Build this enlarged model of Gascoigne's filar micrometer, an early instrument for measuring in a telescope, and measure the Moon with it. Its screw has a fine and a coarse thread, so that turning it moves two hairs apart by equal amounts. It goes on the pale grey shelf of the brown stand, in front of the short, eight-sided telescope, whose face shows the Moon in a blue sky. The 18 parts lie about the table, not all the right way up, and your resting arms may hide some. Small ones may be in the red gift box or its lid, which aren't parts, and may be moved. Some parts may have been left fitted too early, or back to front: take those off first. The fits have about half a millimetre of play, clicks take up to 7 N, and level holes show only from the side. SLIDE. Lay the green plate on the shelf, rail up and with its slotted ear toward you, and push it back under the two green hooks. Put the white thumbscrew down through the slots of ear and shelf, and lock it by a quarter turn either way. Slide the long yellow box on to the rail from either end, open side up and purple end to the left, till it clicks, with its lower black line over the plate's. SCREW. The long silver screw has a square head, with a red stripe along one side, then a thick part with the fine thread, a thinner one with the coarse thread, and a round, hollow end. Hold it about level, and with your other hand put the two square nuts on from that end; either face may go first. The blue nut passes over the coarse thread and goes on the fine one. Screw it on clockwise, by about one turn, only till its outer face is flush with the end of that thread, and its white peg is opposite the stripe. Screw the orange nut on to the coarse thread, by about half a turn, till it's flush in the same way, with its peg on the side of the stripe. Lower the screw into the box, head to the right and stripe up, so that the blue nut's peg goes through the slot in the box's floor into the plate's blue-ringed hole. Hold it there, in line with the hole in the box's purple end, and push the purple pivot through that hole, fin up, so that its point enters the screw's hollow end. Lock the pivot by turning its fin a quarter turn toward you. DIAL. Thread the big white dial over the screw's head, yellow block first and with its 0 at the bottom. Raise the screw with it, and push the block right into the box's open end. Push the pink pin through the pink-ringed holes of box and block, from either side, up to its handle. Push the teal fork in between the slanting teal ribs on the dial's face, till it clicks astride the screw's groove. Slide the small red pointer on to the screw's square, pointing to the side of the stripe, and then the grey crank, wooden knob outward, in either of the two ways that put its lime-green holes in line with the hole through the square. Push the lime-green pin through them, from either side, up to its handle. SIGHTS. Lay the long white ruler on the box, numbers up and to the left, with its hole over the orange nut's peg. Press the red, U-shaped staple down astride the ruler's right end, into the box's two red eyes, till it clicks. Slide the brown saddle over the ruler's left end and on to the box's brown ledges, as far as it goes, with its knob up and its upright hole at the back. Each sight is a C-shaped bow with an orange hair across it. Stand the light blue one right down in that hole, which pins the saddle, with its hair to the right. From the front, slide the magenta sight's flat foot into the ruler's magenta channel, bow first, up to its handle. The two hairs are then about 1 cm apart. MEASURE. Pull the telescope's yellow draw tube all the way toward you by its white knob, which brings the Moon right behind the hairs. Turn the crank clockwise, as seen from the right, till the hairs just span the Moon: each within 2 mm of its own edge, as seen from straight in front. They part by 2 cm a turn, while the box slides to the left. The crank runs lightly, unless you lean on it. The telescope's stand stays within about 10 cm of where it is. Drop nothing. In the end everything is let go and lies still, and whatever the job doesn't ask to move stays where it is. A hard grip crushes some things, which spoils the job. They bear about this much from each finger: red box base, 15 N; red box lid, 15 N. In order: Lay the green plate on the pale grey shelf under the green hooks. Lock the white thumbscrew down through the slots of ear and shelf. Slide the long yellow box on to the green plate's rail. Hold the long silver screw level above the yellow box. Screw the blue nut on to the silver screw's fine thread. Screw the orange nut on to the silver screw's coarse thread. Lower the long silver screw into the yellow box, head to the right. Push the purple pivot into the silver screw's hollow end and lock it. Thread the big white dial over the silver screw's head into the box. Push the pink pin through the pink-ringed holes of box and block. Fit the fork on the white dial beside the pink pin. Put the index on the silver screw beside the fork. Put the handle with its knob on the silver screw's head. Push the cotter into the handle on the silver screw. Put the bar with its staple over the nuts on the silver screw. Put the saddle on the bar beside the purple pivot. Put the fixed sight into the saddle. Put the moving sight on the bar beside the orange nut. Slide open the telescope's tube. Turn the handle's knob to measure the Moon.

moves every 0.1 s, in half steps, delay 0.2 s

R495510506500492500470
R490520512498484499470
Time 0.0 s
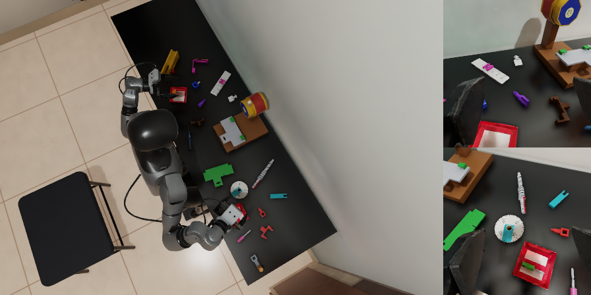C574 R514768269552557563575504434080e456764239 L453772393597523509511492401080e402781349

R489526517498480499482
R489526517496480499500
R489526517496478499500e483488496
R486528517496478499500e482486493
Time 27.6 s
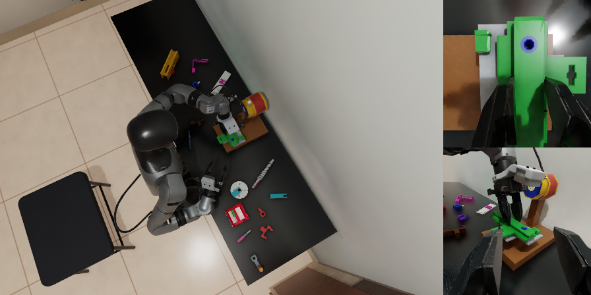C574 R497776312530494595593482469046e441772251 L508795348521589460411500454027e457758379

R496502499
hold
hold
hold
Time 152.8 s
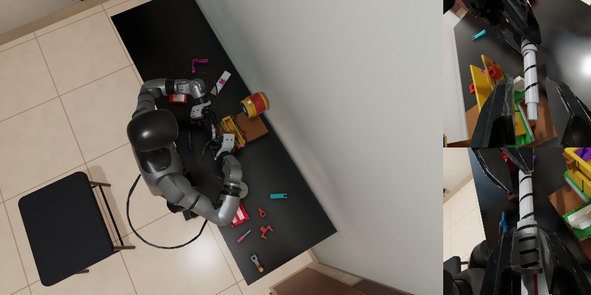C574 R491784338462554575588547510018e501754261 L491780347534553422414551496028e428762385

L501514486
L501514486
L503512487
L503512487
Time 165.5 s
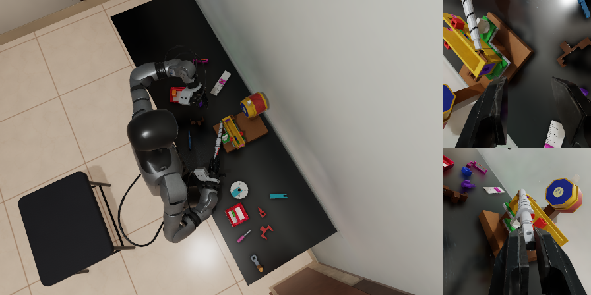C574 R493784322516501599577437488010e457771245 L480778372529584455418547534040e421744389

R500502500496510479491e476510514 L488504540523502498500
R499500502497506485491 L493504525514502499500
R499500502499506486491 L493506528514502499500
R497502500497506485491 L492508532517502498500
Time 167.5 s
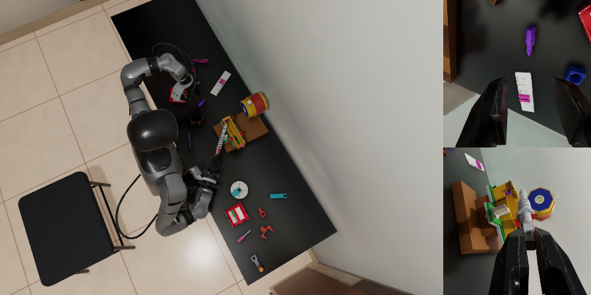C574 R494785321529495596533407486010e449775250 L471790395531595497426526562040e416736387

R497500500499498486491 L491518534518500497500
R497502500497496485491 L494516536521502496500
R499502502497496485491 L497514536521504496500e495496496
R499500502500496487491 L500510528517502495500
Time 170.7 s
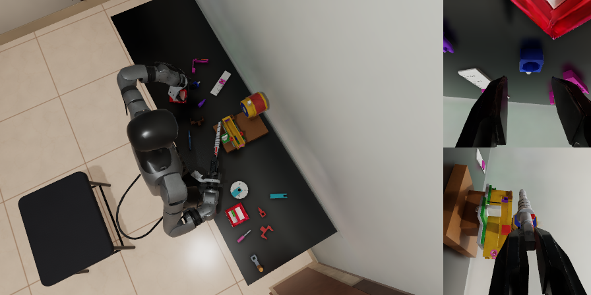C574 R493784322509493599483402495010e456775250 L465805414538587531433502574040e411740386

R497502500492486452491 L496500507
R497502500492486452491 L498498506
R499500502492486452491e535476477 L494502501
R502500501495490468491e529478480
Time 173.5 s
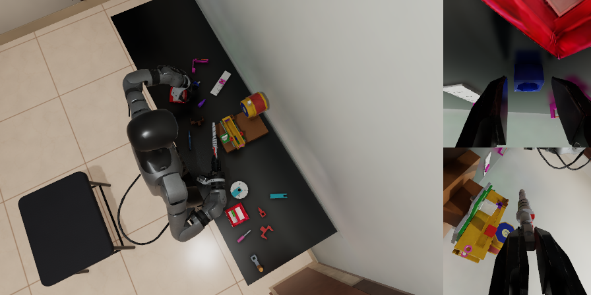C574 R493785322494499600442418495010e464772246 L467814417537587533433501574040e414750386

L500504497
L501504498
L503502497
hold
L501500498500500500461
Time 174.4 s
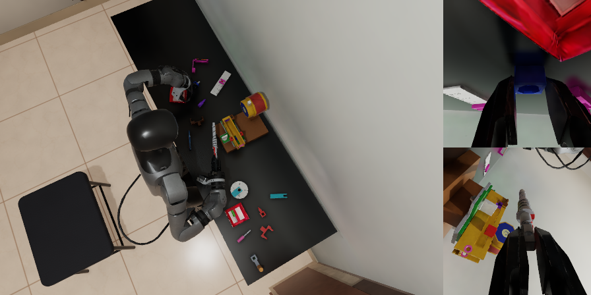C574 R493785322494499600442418495010e464772246 L467814418537587533433501574026e414751386

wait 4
L500472500
L498442499
L506430489492496501490
L518434481483494499490
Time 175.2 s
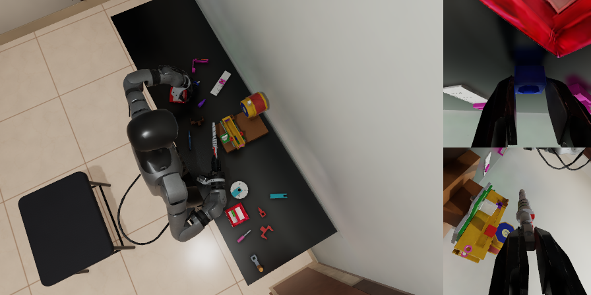C574 R493785322494499600442418495010e464772246 L467812418537587533434499575026e414749386

L522456464470490502490
L517470457462488505490
L515484450457486509490
L509494445451488512490
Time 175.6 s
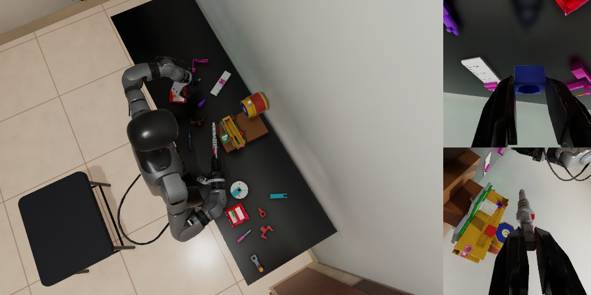C574 R493785322494499600442418495010e464772246 L470802414535590525432506573026e416743388

L507494444451488512490
L507492444451488512490
L510490444451486512490
L516488443453486510490
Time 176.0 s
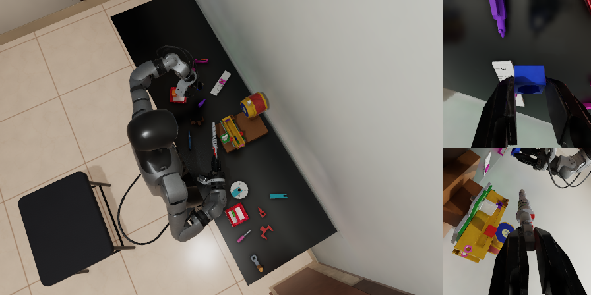C574 R493785322494499600442418495010e464772246 L474799406530595504427520565026e422746389

L516486443453486510490
L517484444452488508490
L520482444452488508490
L521482445452486508490
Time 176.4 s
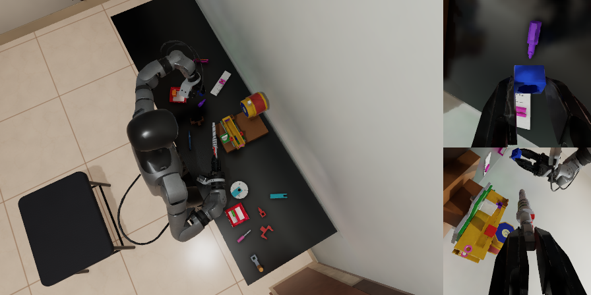C574 R493785322494499600442418495010e464772246 L477796396523595479419531551026e429748390

L523480446452486508490
L523478446452486508490
L525476448452486508490
L526474449454486506490
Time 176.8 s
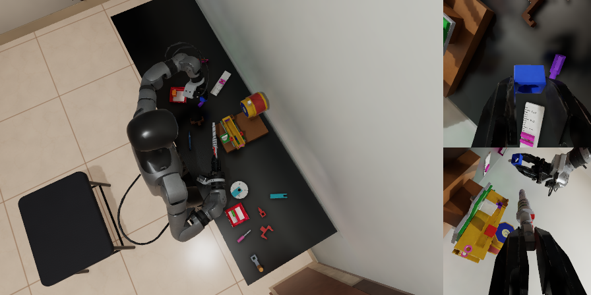C574 R493785322494499600442418495010e464772246 L479794388520589460415536538026e433749389

L529474449452486505490
L529472449454486506490e517498498
L529472449454484506490e514496499
L525476451454484509490
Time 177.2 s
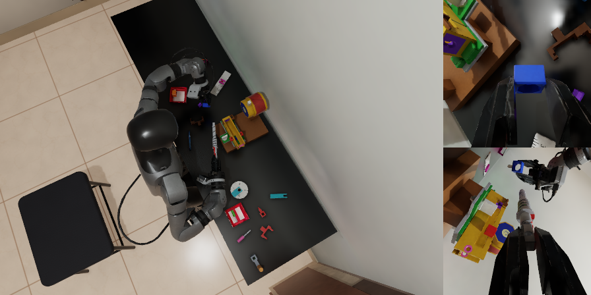C574 R493785322494499600442418495010e464772246 L483791379519577439411539522026e436752389

L523478449452486508490
L526474449454488506490
L518478465468492505490
L514482470479494501490
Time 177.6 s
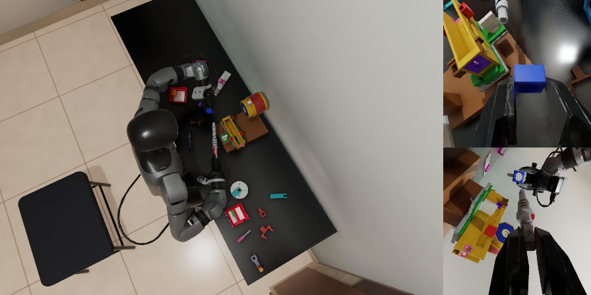C574 R493785322494499600442418495010e464772246 L487788371521561423407538504026e438752388

L510488472487496500490
L508490471488496498490
L509492476492498501490e500486503
L506494479494498501490e502486504
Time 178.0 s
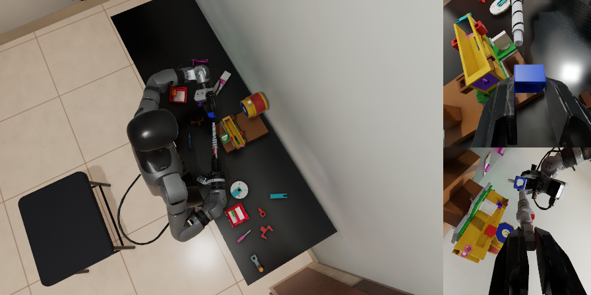C574 R493785322494499600442418495010e464772246 L489786365523552417407536496026e438753388

L505492484493498499490
L505490484493498499490
L509490486493498499490
L509490486493498499490
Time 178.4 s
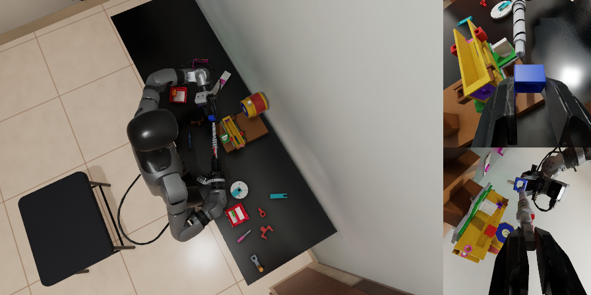C574 R493785322494499600442418495010e464772246 L489786362523550417406535495026e438752389

L509490489494498498490
L506490492495498496490
L507492495
L504492498
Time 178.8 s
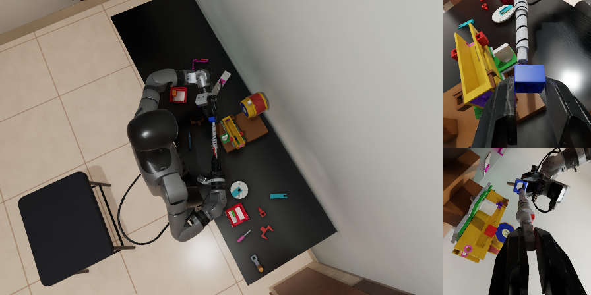C574 R493785322494499600442418495010e464772246 L490786360523548416406534494026e438752389

L504494498
L504494498
L503494500
L503496500
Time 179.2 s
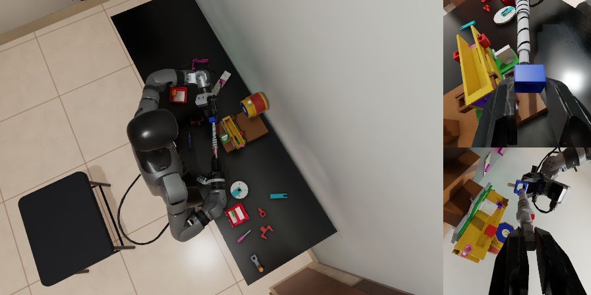C574 R493785322494499600442418495010e464772246 L490785360524548415406535493026e437752389

L503496500
L503496500
L503496500
hold
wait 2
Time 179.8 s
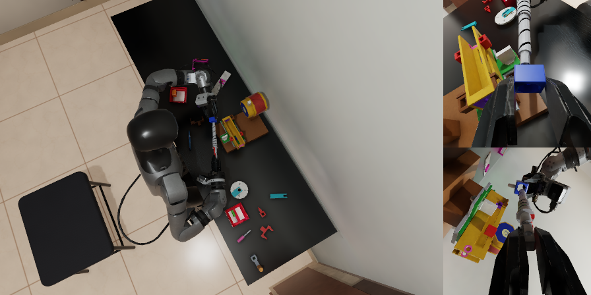C574 R493785322494499600442418495010e464772246 L490785360524547415407535493026e437752389

L502496501502502501490
L503492503
L502494501
hold
hold
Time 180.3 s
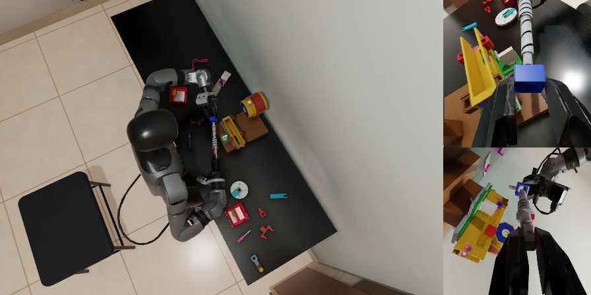C574 R493785322494499600442418495010e464772246 L491784360523548415407535494026e438751389

hold
L501500493502500501490
L500500487
L500502482
L497506482
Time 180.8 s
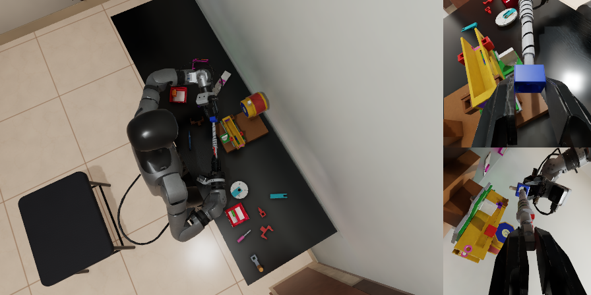C574 R493785322494499600442418495010e464772246 L491783359524547415407535493026e438751389

L497506482
L498506483
L499506489
L499504489
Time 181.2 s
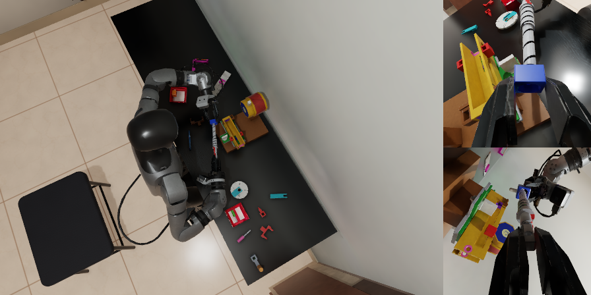C574 R493785322494499600442418495010e464772246 L491784356524547415406535493026e437750389

L498504490
L499504489
L499504489
L499504489
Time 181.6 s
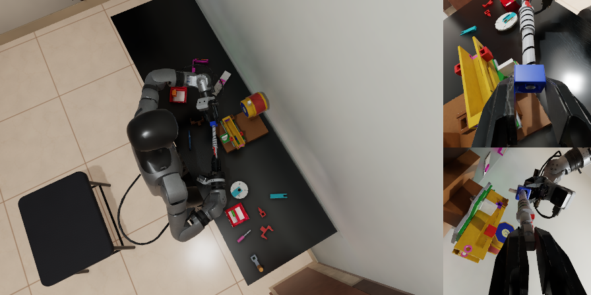C574 R493785322494499600442418495010e464772246 L491784354524548415406534493026e437750389

L499504489502502501490
L498504493
L498504493
L497504495
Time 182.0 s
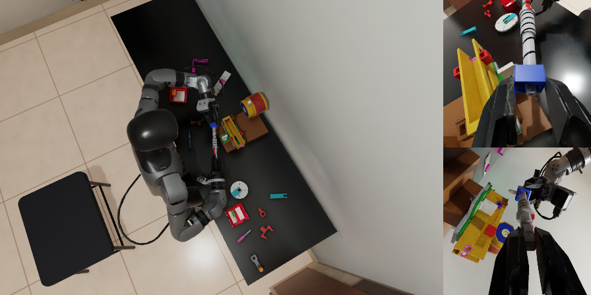C574 R493785322494499600442418495010e464772246 L491784353524548415406534493026e437750389

L497502495
L497502495
L497502495
L497502495
L498502496
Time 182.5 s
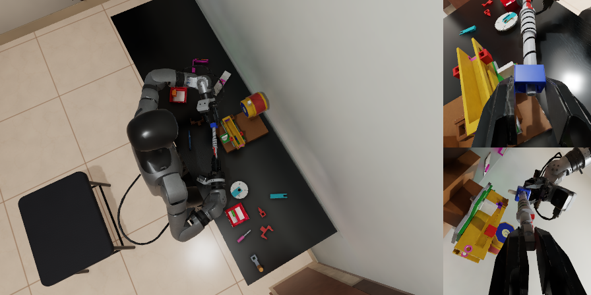C574 R493785322494499600442418495010e464772246 L491784353524548416406534493026e437749389

L498500496
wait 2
L498502483499504502490
L497504469497504500490
L497502459
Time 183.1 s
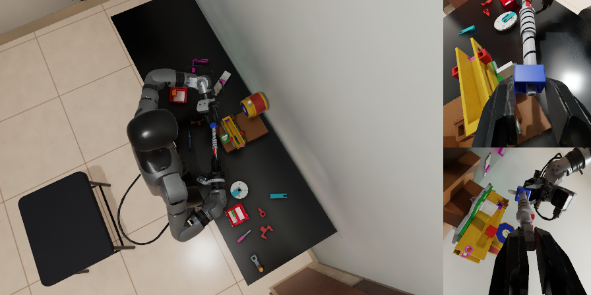C574 R493785321494499600443418496010e464772246 L491784353524549416406534493026e437749389

R499496504 L497498453496506499490
R498494506 L495496449493508499490
R496492507 L493492455491510498490
R495490509 L494488454491512495490
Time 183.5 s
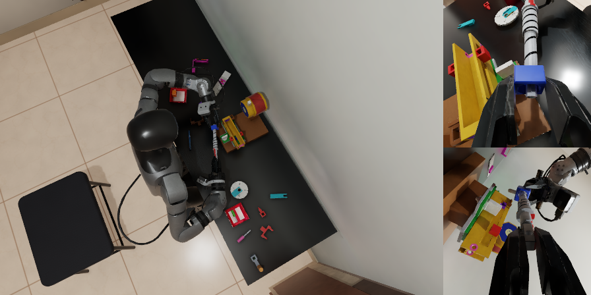C574 R493786320494501600443418498010e464772246 L492786351526552419406532491026e436749389

R495490509 L496486458491510495490
R495490509 L495486455489512494490
R495490509 L492486452488514496490
R494490511 L493484448488514496490
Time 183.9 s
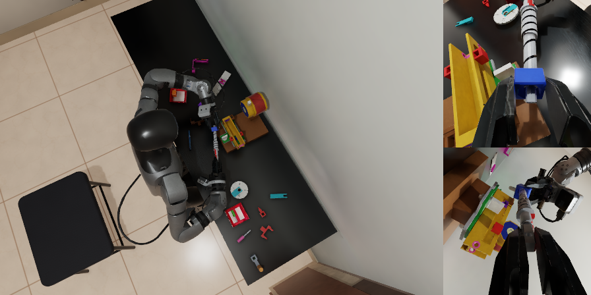C574 R494786320495502600442418499010e464771245 L492787349526553419406531490026e436748389

R492488509504496498491 L493484445487514494490
R492488509506496499491 L500500500500500500490
R491488508504496498491 L500500500500500500490
R491488511506496499491 L496496499
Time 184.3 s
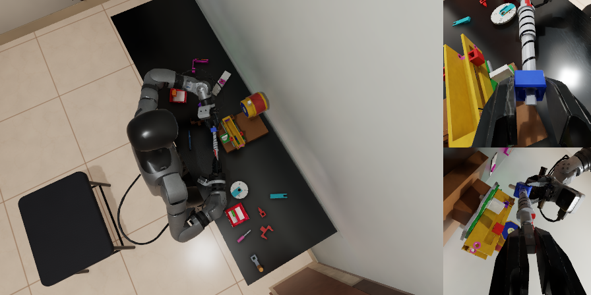C574 R495786320496503600442418500010e464772246 L492788348526554420405530490026e436748389

R491488508506496499491 L498498496
R492490506506496499491 L499498494
R492490506506496499491 L499498494
R492490506506496499491 L501496496511500499490
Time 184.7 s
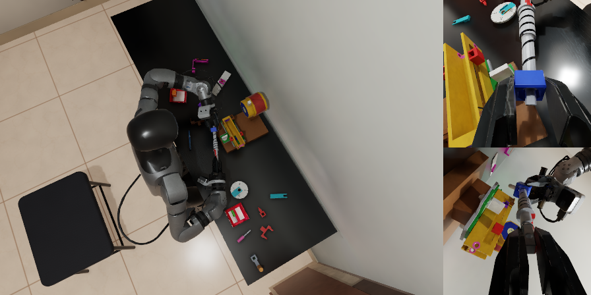C574 R494786320496502600442418499010e464772246 L492788349525554420405530490026e436748390

R492490506506496499491 L504494495525496497490
R492490506504496501491 L504496495535494498490
R491494505 L504498495535492498490
R492494504 L505498497535492498490
R492496504 L507498504538490498490
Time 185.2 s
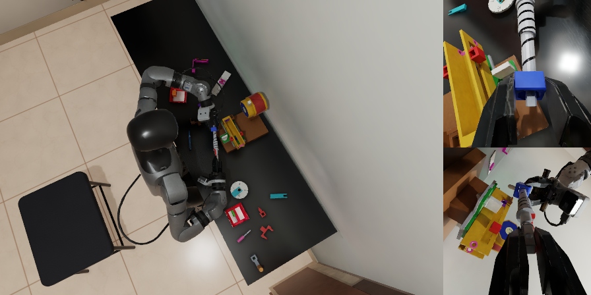C574 R494786321495501600442419498010e464772246 L492787348527565429405532494026e435744390

R493496502 L507498504525492497490
R493498502 L506500505513494497490
R493498502 L506500505503496497490
R494498501 L509498505501496496490
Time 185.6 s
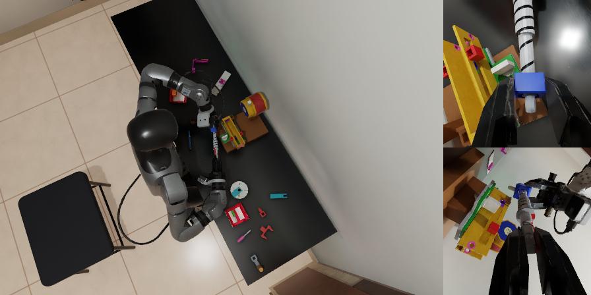C574 R494785321495501600442419498010e464772246 L491786348528577443405532497026e435740390

R496498502 L509498505501496496490
L509498505501496496490
L509498505
L507498504
L506498505
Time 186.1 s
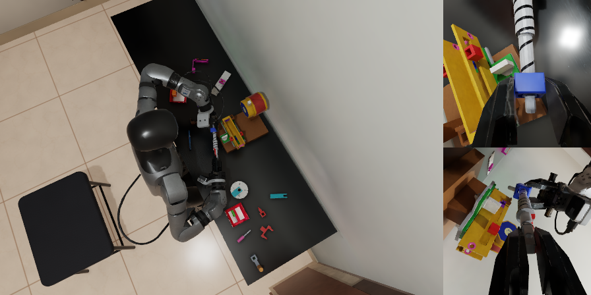C574 R494785321495501600442419498010e464772246 L492786348529577443406533497026e435740390

L505498504
L505498504
hold
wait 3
L500500500488502498490
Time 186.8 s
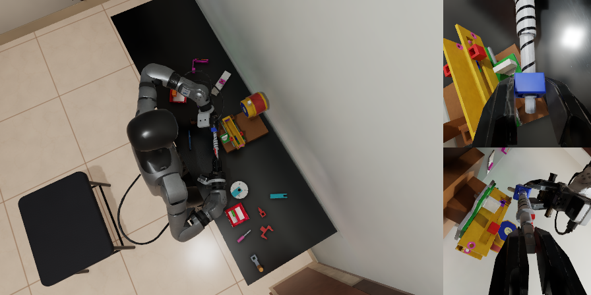C574 R494785321495501600442419498010e464772246 L492786348530577443406534497026e435741390

L500500500476506498490
L500498500467508499490
L500496503466508498490
L499494504466506498490
L499492504466506498490
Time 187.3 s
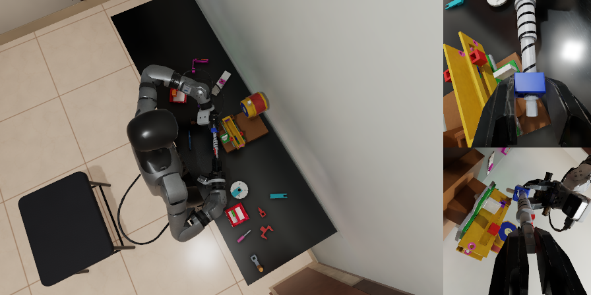C574 R494785321495501600442419498010e464772246 L492786347528566430406535496026e435744390

L501494506477504499490
L501496506490500500490
L501496506
L501498506
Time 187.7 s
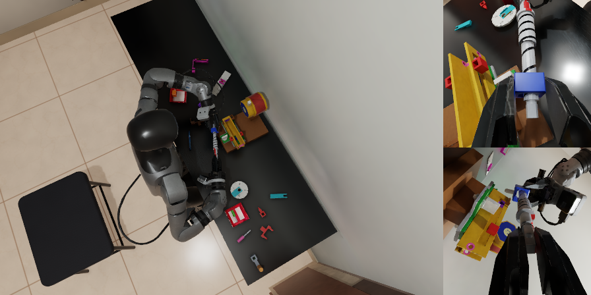C574 R494785321495500600442419497010e464772246 L492786347526555420407536494026e436747390

L501500506
L501500506
L499500504
hold
hold
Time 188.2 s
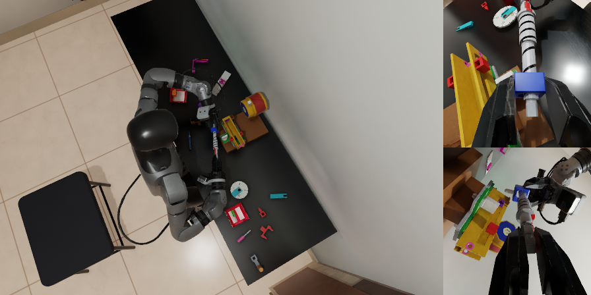C574 R494785321495500600442419497010e464772246 L492785347526555420407535493026e436747390

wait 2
L497496497
L495494493500500503490
L497494487
L500494484
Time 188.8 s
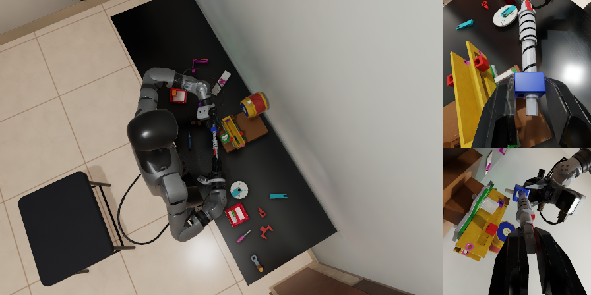C574 R493785322494500600442419496010e464772246 L492785348527555421406534492026e435747390

L501494480
L501496486
L500498490
L501498493
